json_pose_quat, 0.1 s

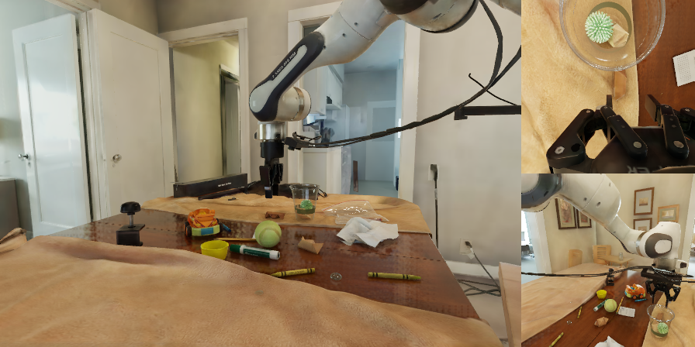R 698 -218 88, 0 1 -100, -21 98 1, 52. Camera 187 530 250, 59 -80 -11, -80 -59 -2
{"arm": {"position": [0.698, -0.218, 0.088], "rotation": [0.001, 0.108, -0.994, -0.003], "gripper": 0.052}}

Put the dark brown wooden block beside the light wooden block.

{"arm": {"position": [0.697, -0.220, 0.081], "rotation": [0.000, 0.105, -0.995, -0.003], "gripper": 0.042}}
